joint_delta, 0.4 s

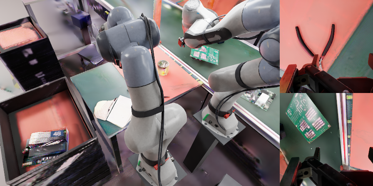R joints -19 -38 14 -161 -24 140 16, 388 -337 273, 23 -44 -87, 15 90 -41, 88. L joints 0 29 -21 -106 13 134 -55, 607 18 107, 0 -2 -100, -48 88 -2, 88. Camera -248 475 940, 53 -37 -76, -56 -83 0

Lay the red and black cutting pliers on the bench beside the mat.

R391643619561368502659500 L442620530644529468462500
